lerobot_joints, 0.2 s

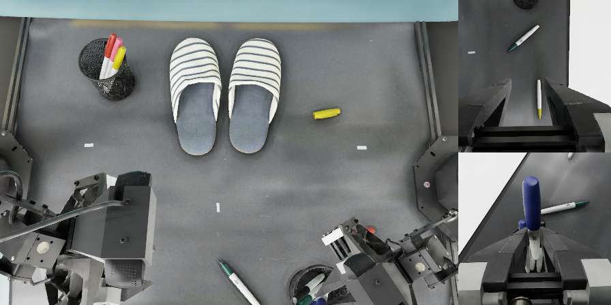R joints 32 -22 43 0 24 1, -193 -151 191, -37 60 -71, 85 52 -1, 10. L joints -24 -9 4 6 64 -29, -154 77 306, -13 -51 -85, -99 -2 17, 32. Camera -159 -21 784, 28 1 -96, 2 -100 -1
{"right_j1.pos": 32.0, "right_j2.pos": -22.1, "right_j3.pos": 43.1, "right_j4.pos": -0.3, "right_j5.pos": 24.1, "right_j6.pos": 0.6, "right_grip.pos": 16, "left_j1.pos": -24.1, "left_j2.pos": -9.0, "left_j3.pos": 4.0, "left_j4.pos": 5.5, "left_j5.pos": 63.8, "left_j6.pos": -29.2, "left_grip.pos": 50}

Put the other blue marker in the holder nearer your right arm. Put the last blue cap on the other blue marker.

{"right_j1.pos": 32.7, "right_j2.pos": -20.1, "right_j3.pos": 47.2, "right_j4.pos": -1.7, "right_j5.pos": 19.2, "right_j6.pos": 2.0, "right_grip.pos": 0, "left_j1.pos": -23.6, "left_j2.pos": -10.3, "left_j3.pos": 7.0, "left_j4.pos": 5.0, "left_j5.pos": 63.7, "left_j6.pos": -33.6, "left_grip.pos": 51}
